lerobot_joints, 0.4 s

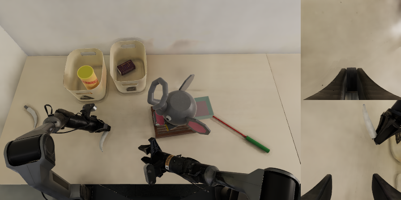R joints 69 87 -29 5 -21 -59, 154 48 120, 34 74 -58, 73 18 66, 46. L joints 11 106 -46 -50 53 63, 280 220 56, 5 -61 -79, -21 -78 59, 12. Camera 21 8 915, 42 1 -91, 0 -100 -1
{"right_j1.pos": 68.5, "right_j2.pos": 86.6, "right_j3.pos": -29.3, "right_j4.pos": 4.8, "right_j5.pos": -20.8, "right_j6.pos": -59.1, "right_grip.pos": 48, "left_j1.pos": 11.0, "left_j2.pos": 105.5, "left_j3.pos": -46.1, "left_j4.pos": -50.2, "left_j5.pos": 53.4, "left_j6.pos": 62.8, "left_grip.pos": 12}

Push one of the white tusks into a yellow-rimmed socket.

{"right_j1.pos": 65.6, "right_j2.pos": 93.4, "right_j3.pos": -26.0, "right_j4.pos": -8.0, "right_j5.pos": -38.9, "right_j6.pos": -56.8, "right_grip.pos": 48, "left_j1.pos": 5.0, "left_j2.pos": 104.3, "left_j3.pos": -40.9, "left_j4.pos": -58.6, "left_j5.pos": 55.4, "left_j6.pos": 54.4, "left_grip.pos": 5}
